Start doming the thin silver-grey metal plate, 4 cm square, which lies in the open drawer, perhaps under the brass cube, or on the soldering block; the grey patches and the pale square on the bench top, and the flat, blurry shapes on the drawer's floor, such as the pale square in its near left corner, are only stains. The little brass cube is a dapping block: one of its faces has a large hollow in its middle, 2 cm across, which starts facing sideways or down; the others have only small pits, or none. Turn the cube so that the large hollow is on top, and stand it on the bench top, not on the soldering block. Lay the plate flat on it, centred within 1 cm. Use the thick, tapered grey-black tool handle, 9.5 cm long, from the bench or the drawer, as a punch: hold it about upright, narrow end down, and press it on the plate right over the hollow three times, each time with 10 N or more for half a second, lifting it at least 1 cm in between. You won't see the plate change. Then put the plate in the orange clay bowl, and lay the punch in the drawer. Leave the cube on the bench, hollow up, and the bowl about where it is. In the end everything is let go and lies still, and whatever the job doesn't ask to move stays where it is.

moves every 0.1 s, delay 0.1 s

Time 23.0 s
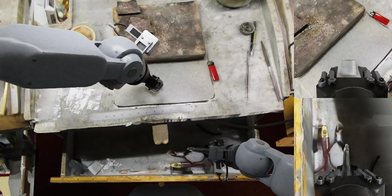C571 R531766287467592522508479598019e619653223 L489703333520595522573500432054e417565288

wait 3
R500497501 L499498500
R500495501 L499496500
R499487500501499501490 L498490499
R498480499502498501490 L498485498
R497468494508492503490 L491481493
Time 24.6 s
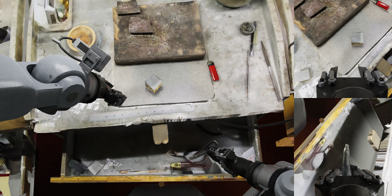C571 R526722283439566544449425543019e634620216 L463689319522594525575500433054e394553266

R468457534530470494490 L497499496e506491497
R466458542531471493490
R466460545533471492490
R465460547534472493490
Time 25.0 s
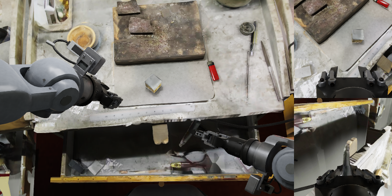C571 R513706298427556540434428480019e632626220 L462689318522594525575500434054e394552265

R465460547535473494490e485539519
R466460547536475494490e482539523 Le507493501
R467460547536477495490 Le508493501
R467461546536478496490
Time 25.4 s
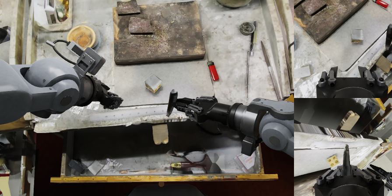C571 R499690316418544536446461425019e626639230 L462689318522594525575500433054e395551265

R468464544536479496490
R475480534528484497490
R483495524519490499490
R492508511508495500490
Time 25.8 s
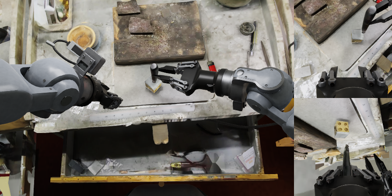C571 R490681330412536532465497407019e620645242 L462689318522594525575500434054e396550265

R497512503
R499508500
R498503498 Le504496501
R498499498 Le504496501
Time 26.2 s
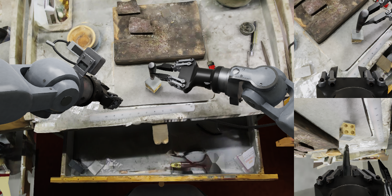C571 R489685332412535531467501406019e618647244 L462689318522594525575500434054e396550265

R498499498
R498499498
R498499498
R498499498
R498499498
R498499498
hold
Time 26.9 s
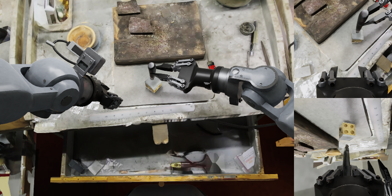C571 R489685332411535531467501406019e618647244 L462689318522594525575500434054e397549265

hold
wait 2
R500504500
R501508500
R503514500
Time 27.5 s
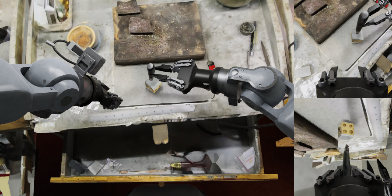C571 R488686331411534531467501405019e618648244 L462689318522594525575500434054e397549265

R504518500500500498490
R506520498499501497490
R507519498498501496490
R508520497497501496490
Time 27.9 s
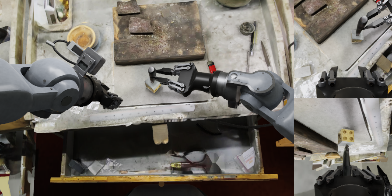C571 R489689331412535531467501406019e617648244 L462689318522594525575500434054e397549265

R510524496496501495490
R510523496496501495490
R509523496496501495490
R509523496497501495490
R509522496497501495490
R509522496497500496490
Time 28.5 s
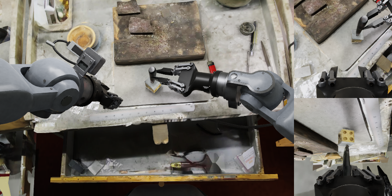C571 R489689331412535531467501406019e618648244 L462689318522594525575500434054e397549265

R509522496496500496490
R509522497496501496490
R508522497497501495490
R508522496497501495490
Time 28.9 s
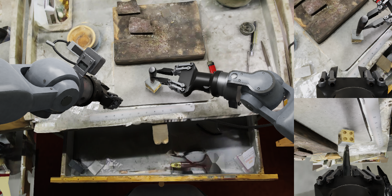C571 R489689331412535531467501406019e618648244 L462689318522594525575500434054e397549265

R508522496497501496490
R508522496497501496490
R508522496497500496490
R508522496497500496490
R508522497497501496490
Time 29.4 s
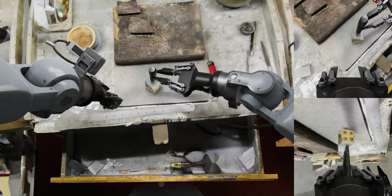C571 R489689331412535531467501406019e618648244 L462689318522594525575500434054e397549265

R508522497497501495490
R508522496496501495490
R505517498497500497490
R502511500499500499490
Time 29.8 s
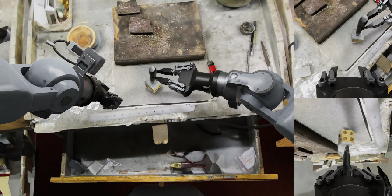C571 R489690331412536531467501406019e618648244 L462689318522594525575500434054e397549265

R499503502500500500490
R496494503500500501490
R498488503
R500482503
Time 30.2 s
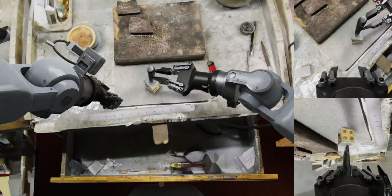C571 R488689332411535531467500405019e617649244 L462689318522594525575500434054e397549265

R501486502
R501494502
R501503502
R501507502
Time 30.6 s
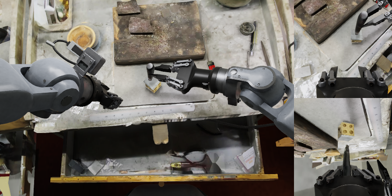C571 R488685332411535531468501405019e617648245 L462689318522594525575500434054e397549265

R502514501
R503518501
R505521499498501497490
R507520498497501496490
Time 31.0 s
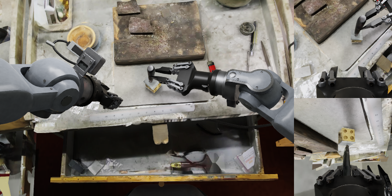C571 R488689332411534531467501405019e617649244 L462689318522594525575500434054e397549265

R509522497497501495490
R510526496496501494490
R510525496496501494490
R510525496497501495490
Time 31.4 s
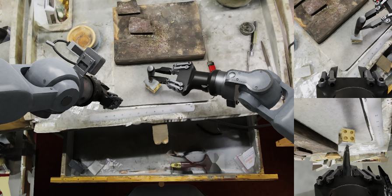C571 R488690332412535531467501406019e617649244 L462689318522594525575500434054e397549265

R510525496497501495490
R509525496497501495490
R509525496497501495490
R509524496496501495490
R509524495496500495490
R509524495496500495490
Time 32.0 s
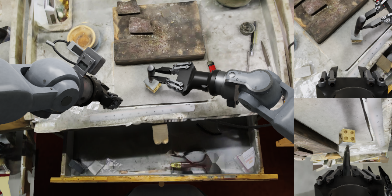C571 R488690332412535531467501406019e617649244 L462689318522594525575500434054e397549265

R509524496497501496490
R509524496497501496490
R509524496497501496490
R509524496496501495490
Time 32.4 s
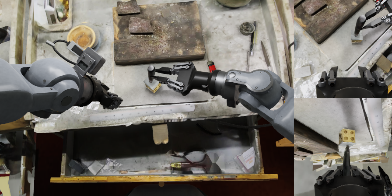C571 R488690332412535531467501406019e617649244 L462689318522594525575500434054e397549265

R509524496496501495490
R506518497497500497490
R504512498498500498490
R501503500499500500490
R499494501500500501490
R499488501
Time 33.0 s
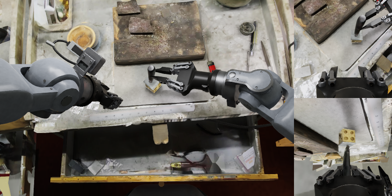C571 R488690332412535531467501406019e617648245 L462689318522594525575500434054e397549265

R500483501
R501486502
R501494502
R501502502
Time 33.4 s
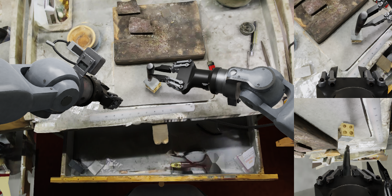C571 R488685332411535531468500405019e617648245 L462689318522594525575500434054e397549265

R501507503
R502514502
R503518500
R506520499498501497490
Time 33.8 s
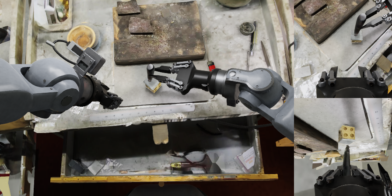C571 R488688332411534531467501405019e617649245 L462689318522594525575500434054e397549265

R507520498497501496490
R509523497497501495490
R510526496496501494490
R510526497497501494490
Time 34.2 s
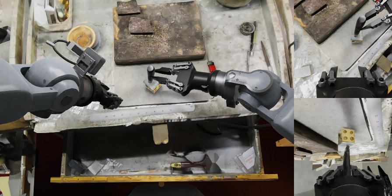C571 R488690332411535531467501406019e617649244 L462689318522594525575500434054e397549265

R510525497497501495490
R510525496497501495490
R510525496497501495490
R510525497497501495490
R510525497497501495490
R510525497496501495490
R510525496496501495490
R510525497497501495490
R510525497497501495490
R510525497496501495490
R510525497496501495490
R508521497497501496490
R507517498498501497490
R504510500499500499490
R501503501500500500490
R502496502
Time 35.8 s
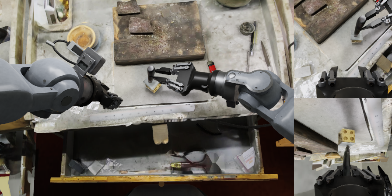C571 R488690332411534531468501405019e617649244 L462689318522594525575500434054e397549265

R504489502
R506486503
R507486503
R505492502
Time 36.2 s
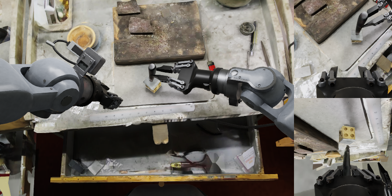C571 R489686332412535531467501405019e618647244 L462689318522594525575500434054e397549265

R503496502
R501502502
R501506502501500501490
R501513501
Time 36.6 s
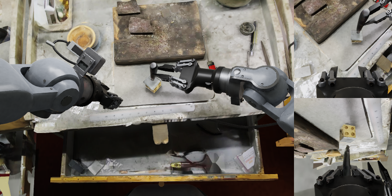C571 R490686332411535531467501405019e618647244 L462689318522594525575500434054e397549265

R503519500499500499490
R505520499498501497490
R508519499497501496490
R509522497497501495490
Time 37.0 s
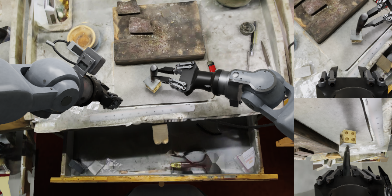C571 R490690332411535531467501405019e618648244 L462689318522594525575500434054e397549265

R510526496496501494490
R510525496496501495490
R510525496497501495490
R510525496497501495490
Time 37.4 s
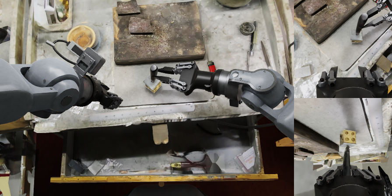C571 R490690332412535531467501406019e618648244 L462689318522594525575500434054e397549265

R510525496497501495490
R510525496496501495490
R510525496496501495490
R510525496497501495490
R510525496497501495490
R510525496496501495490
R510525496496501495490
R510525496496501495490
R510525496496501495490
R508519497497501496490
R506514499498501498490
R503505500499500499490
R500497502500500501490
R504492496496502501490
R507487491491504500490
R514495478482508500490
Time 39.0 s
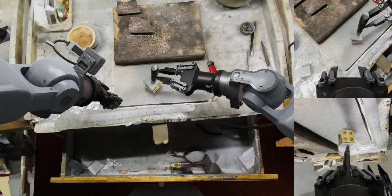C571 R491688330412537531465494407019e620646241 L462689318522594525575500434054e397549265

R518504467475511501490
R523519455468514500490
R526523451464517500490
R526528449463519500490
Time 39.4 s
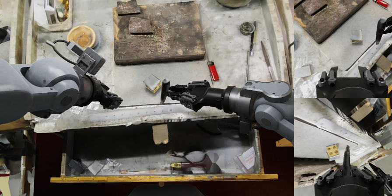C571 R500694313418549530447454429019e626640231 L462689318522594525575500434054e397549265

R526529451465521499490e513482470
R525533455466521497490
R523536459466521497490
R521541467468520495490 Le504497500
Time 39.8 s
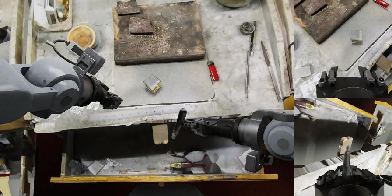C571 R509706297427563526432431474019e630634222 L462689318522594525575500434054e397549265

R521546472469520493490 Le504496501
R519552478470521492490
R519557482471520490490
R517559485472520488490e478542502 L501500501
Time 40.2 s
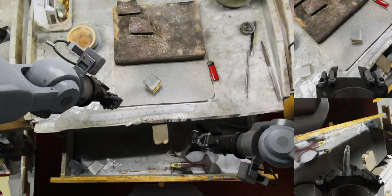C571 R516726285439578514426438527019e627639221 L462689318522594525575500433054e398548265

R517560489473521487490e473546502 L502500501501501499500
R514558491477521487490 L504501503501503497500
R515557493481519487490 L506503503501504496500
R509547495488512492490 L510505508502503497500
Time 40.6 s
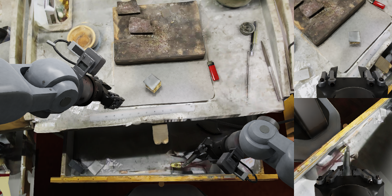C571 R522749279456590498432469566019e618655223 L464689318526593525572499431054e397549266

R507539498494507495490 L515506511502502497500
R506528501497503497490 L524507515502502498500
R503520501 L528508518
R503512502e494506497 L534509521501499500500
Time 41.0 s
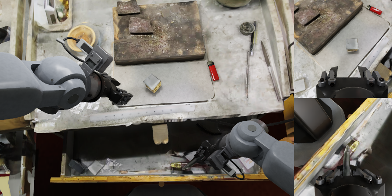C571 R523763278461592493437479575019e612662224 L471691322529592527570498429054e400552271

R502507501e496505496 L536509523502497500500e524517529
R502503501500501500524 L530508518501498501500e519515523
R502500502500500500524 L522506513500498501500
R502500502500500500520 L511502508
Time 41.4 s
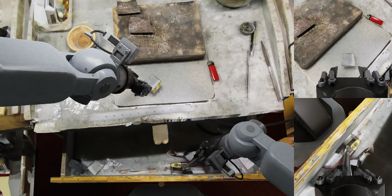C571 R523765277461592492437479575028e610664223 L484695329527592529573500431054e409557280

R502500502501500499506 L504501503
R502500502
hold
hold
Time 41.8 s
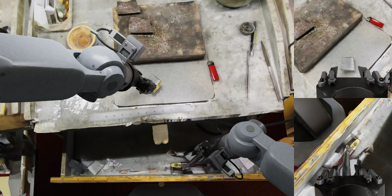C571 R524765278461592493436479574040e611664223 L485695331527592529573500432054e411558282

R502501501
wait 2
R502497501 L501502500
R503494501 L502504501
R504485501 L503509502
R505478502 L505513504
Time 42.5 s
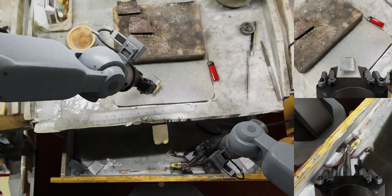C571 R525763278462592493436479574040e612662223 L486697331527592529573500432054e412560283

R503468500 L505516504
R500461498 L506517505
R496456495 L504513504
R493454493 L503508503
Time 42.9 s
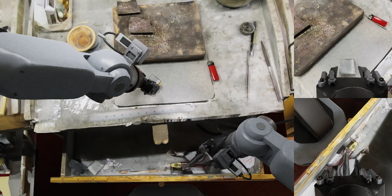C571 R526751277462592493437480575040e616658222 L488702332527592529573500432054e415563286

R493464493 L502504503501499500460e496508502
R494474496 L501502502501499500460e495507501
R497487499 L501501499500500499460
R498495501 L500501498499500499462
